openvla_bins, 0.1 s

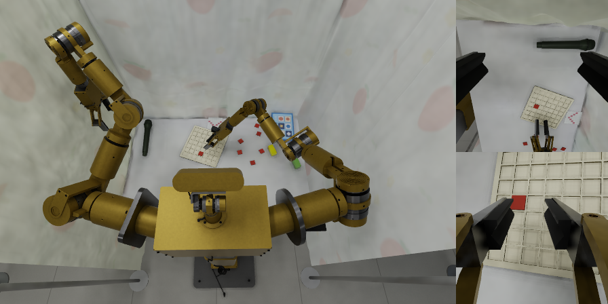R -115 -44 1342, -56 41 72, 23 -76 61, 35. L -514 -136 1039, -2 46 89, -4 -89 46, 91. Camera 1248, -1 -46 -89

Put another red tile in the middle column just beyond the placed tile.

149 116 135 131 123 133 100 128 128 128 128 128 128 255
